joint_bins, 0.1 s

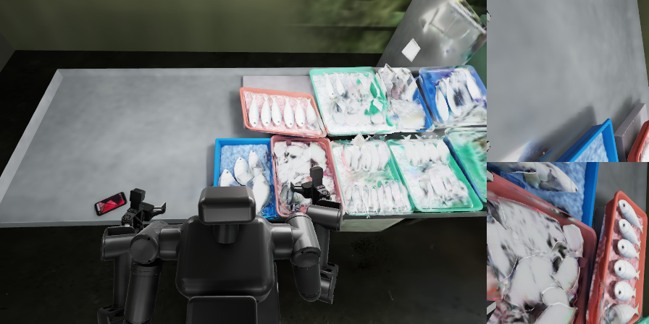R joints 22 -12 -28 -151 0 71 42, 356 -328 169, 77 23 -59, 27 -96 -2, 107. L joints 53 10 43 -160 20 50 -32, 255 340 173, 78 -18 -60, -26 -96 -5, 105. Camera -181 -36 1248, 51 -2 -86, 0 -100 2

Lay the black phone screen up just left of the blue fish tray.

128 128 128 128 128 128 128 255 125 143 134 133 128 138 124 238
